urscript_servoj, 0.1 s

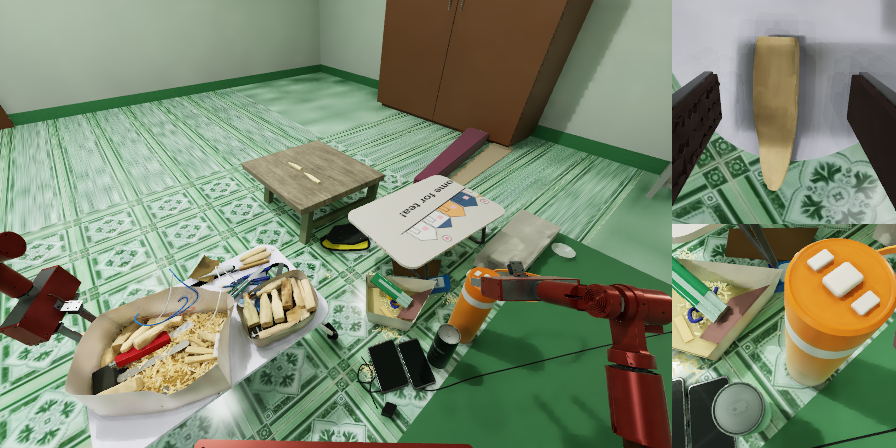R joints 120 -76 -83 -95 16 81 -7, 593 -404 151, 71 1 -71, 2 -100 1, 94. L joints -126 -47 119 -50 -64 77 91, 508 646 36, 8 -19 -98, -98 -21 -3, 52. Torso joints 200. Base. Camera 106 -1 737, 77 1 -64, 1 -100 1
servoj([2.0960, -1.3234, -1.4532, -1.6517, 0.2826, 1.4210, -0.1151]) # right
rq_move(0) # right
servoj([-2.1965, -0.8160, 2.0825, -0.8766, -1.1152, 1.3378, 1.5800]) # left
rq_move(115) # left
set_torso([0.200])
set_base([0.000, 0.000, 0.0000])

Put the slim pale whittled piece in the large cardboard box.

servoj([-2.2049, -0.8278, 2.0873, -0.8513, -1.1068, 1.3291, 1.6054]) # left
rq_move(119) # left
set_base([0.000, 0.000, 0.0006])
